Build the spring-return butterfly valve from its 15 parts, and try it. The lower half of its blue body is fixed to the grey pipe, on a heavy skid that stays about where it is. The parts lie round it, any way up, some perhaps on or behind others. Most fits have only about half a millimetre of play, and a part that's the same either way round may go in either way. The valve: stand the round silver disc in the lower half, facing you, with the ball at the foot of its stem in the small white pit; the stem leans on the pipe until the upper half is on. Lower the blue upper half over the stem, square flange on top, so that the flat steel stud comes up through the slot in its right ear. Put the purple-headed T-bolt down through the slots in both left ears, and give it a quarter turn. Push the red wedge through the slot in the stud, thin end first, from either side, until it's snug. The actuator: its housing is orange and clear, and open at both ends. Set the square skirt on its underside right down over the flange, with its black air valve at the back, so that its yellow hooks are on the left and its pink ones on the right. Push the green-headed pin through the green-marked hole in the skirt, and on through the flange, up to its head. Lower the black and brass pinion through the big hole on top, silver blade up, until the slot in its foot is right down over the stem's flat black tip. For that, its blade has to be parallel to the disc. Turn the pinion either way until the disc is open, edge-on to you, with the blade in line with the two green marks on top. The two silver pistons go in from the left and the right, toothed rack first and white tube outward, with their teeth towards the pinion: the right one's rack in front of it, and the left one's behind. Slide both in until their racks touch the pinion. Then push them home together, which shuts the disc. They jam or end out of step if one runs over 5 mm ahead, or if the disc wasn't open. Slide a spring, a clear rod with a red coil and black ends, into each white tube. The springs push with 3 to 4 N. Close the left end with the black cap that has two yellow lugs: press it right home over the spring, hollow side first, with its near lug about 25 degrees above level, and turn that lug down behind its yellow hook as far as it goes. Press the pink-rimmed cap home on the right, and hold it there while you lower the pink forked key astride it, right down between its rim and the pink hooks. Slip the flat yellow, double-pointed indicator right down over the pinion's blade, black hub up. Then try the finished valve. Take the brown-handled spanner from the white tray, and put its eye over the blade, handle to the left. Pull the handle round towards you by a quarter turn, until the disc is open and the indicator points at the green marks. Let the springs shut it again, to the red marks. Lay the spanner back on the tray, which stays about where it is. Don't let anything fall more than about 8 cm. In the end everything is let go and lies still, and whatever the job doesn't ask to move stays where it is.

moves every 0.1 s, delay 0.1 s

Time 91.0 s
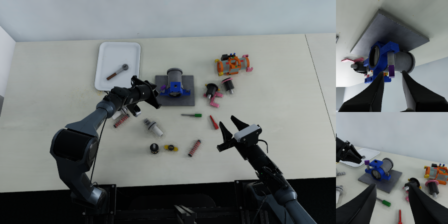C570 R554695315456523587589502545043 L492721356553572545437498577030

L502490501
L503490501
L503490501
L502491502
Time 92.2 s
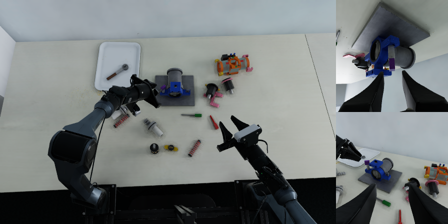C570 R554695315456523587589502545043 L493718356555570545438499578030

hold
L502498496502505503500
L504496491505510505500
L505493485510517508500
L505491480514523510500
L505491474517529514500
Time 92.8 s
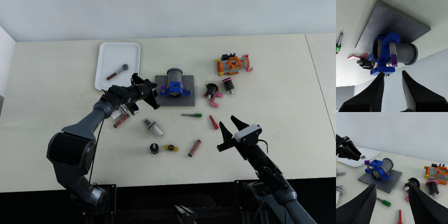C570 R554695315456523587589502545043 L494716354557570544446491584030

L505492469519533516500
L505494468520535517500
L505496469521536517500
L505498474521536517500
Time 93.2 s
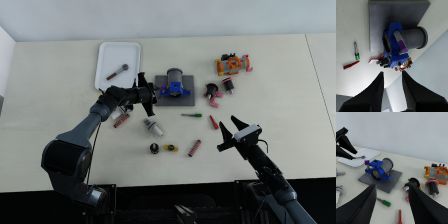C570 R554695315456523587589502545043 L495711347560570539481465592030

L505500479522536518500
L506501487522536518500
L508499495523537517500
L507500500523536517500
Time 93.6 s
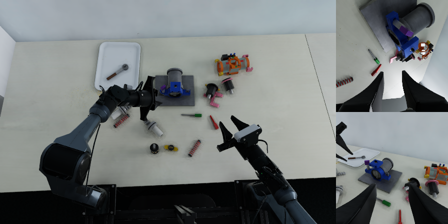C570 R554695315456523587589502545043 L497709342561573532525445579030

L506505502522536518500
L505508503522536519500
L504509504521536519500
L502509505521536519500
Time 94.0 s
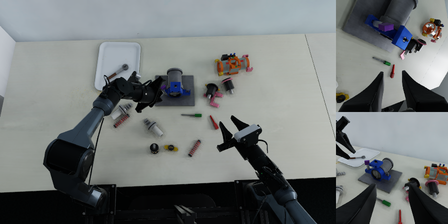C570 R554695315456523587589502545043 L499707343558576527562436546030

L501509506521536519500
L499509508521536519500
L498508509520536519500
L497508511520536520500
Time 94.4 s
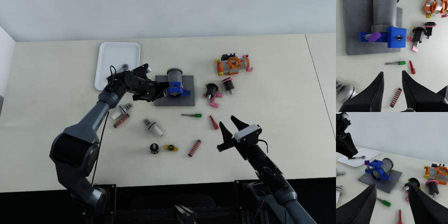C570 R554695315456523587589502545043 L499708346553582523584445502030

L496508512520536521500
L495508513519536521500
L494507515518536522500
L493507515516534521500
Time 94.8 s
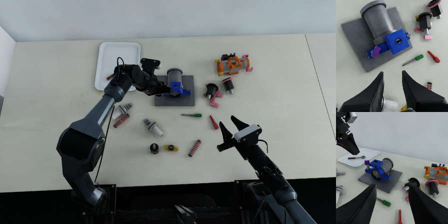C570 R554695315456523587589502545043 L498708350544587522585468458030

L492506515515532520500
L493506513512527518500
L494506512511523516500
L500513509506515510500
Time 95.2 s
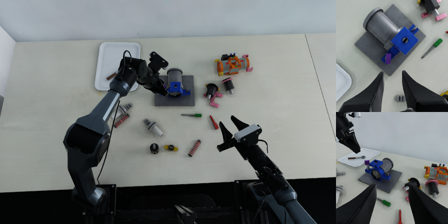C570 R554695315456523587589502545043 L495708355533591523569493428030

L504518506503508506500
L505517503501503503500
L504512503
L503508503
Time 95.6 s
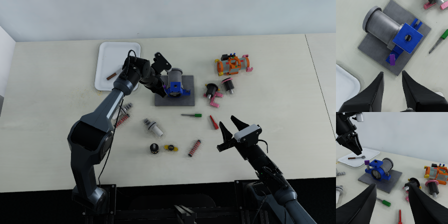C570 R554695315456523587589502545043 L495711357530593523562500421030

L502507502
L502508501
L502508501
L502507500
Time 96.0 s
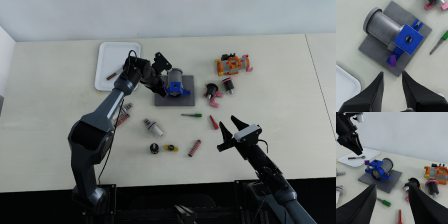C570 R554695315456523587589502545043 L495711357530592524562501421030

L501505500
L500503500
hold
hold
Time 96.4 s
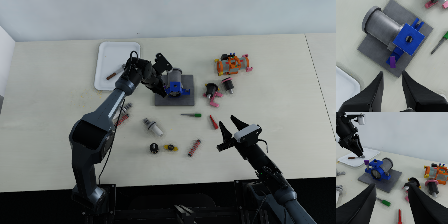C570 R554695315456523587589502545043 L495713357529593524561501421030

hold
L504509502
L507518504
L508521504499500500500
L507520504
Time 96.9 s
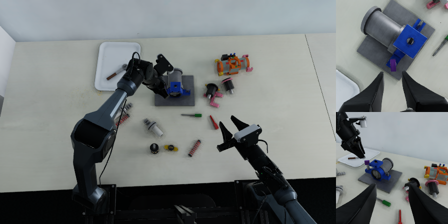C570 R554695315456523587589502545043 L497716358529593524561501421030

L506516503
L506512504
L505509503
L504508503
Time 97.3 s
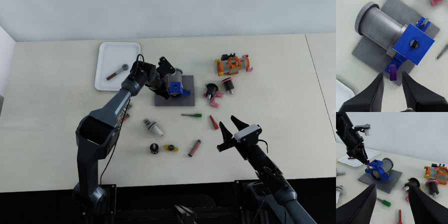C570 R554695315456523587589502545043 L498722359528593523561501421030

L504506502
L504506502
L505507502
L504505502
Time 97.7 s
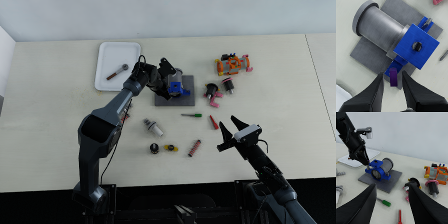C570 R554695315456523587589502545043 L499725360528593523561501421030

L503502501
L502499501
L502498501
L502498501
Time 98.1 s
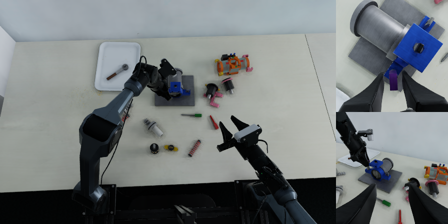C570 R554695315456523587589502545043 L499726360528593523561501421030

L502498501
L502498500
L502498500
L502499501
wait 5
L500500500500500500470
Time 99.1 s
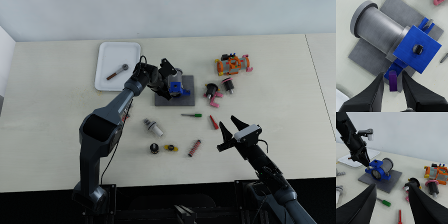C570 R554695315456523587589502545043 L500726360529593523561501421030

L500500500500500500470
L500500500500501500485
L500500500500501500491
L499500500500500500491
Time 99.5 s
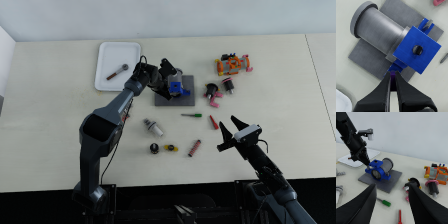C570 R554695315456523587589502545043 L500726360529593523561500421010

L499500500500500500491
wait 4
L499500500500492500491
L499499501500484499491
L499499501500479499491
L499499501501477500491
L498499501501477500491
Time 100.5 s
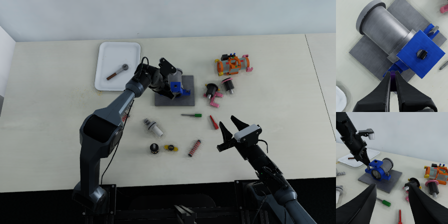C570 R554695315456523587589502545043 L500726361526593527573499432010

L498499501501477500491
L497499501501477500491
L497499500501477500491
L497499501501477500491
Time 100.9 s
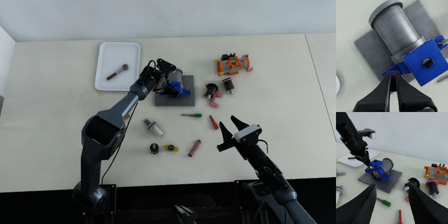C570 R554695315456523587589502545043 L500726361518593533588499453010

L497499501501477500491
L496499501500476501491
L497499500500476501491
L497499500500476501491
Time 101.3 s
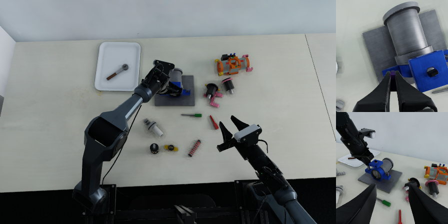C570 R554695315456523587589502545043 L500726361509593537597499477010

L496499500500477501491
L497499500500484501491
L497499500500492502491
L497499500501497502491
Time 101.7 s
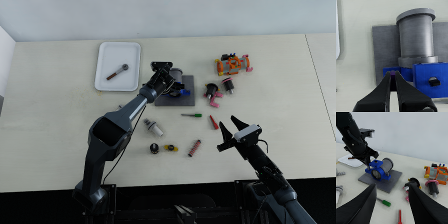C570 R554695315456523587589502545043 L499726361501593538600499499010

L497499500
L498499500
L498499500
L497499500
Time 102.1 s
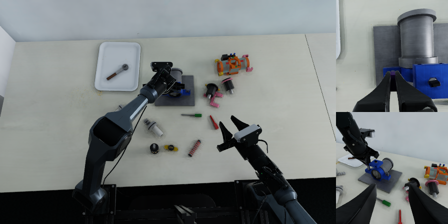C570 R554695315456523587589502545043 L499726361500593538600500501010

L497499501
L498499500
hold
hold
